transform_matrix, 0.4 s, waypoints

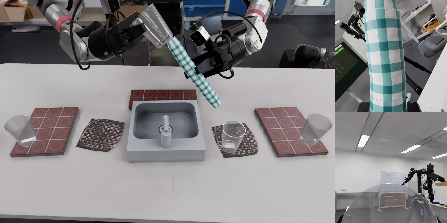R 265 -25 374, 32 80 50, 93 -37 0, 66. L 309 94 263, 71 -70 6, -50 -56 -66, 32. Camera 811 32 600, -72 -1 -69, -2 100 0
right matrix: -0.182 0.928 0.325 0.265 -0.464 -0.372 0.804 -0.025 0.867 -0.005 0.498 0.374; gripper: 0.066
left matrix: -0.494 -0.502 0.710 0.309 -0.437 -0.562 -0.702 0.094 0.751 -0.657 0.058 0.263; gripper: 0.032

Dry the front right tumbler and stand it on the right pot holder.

right matrix: -0.183 0.929 0.321 0.269 -0.466 -0.369 0.804 -0.012 0.866 -0.002 0.500 0.386; gripper: 0.025
left matrix: -0.546 -0.451 0.706 0.305 -0.548 -0.444 -0.709 0.086 0.633 -0.774 -0.005 0.257; gripper: 0.000
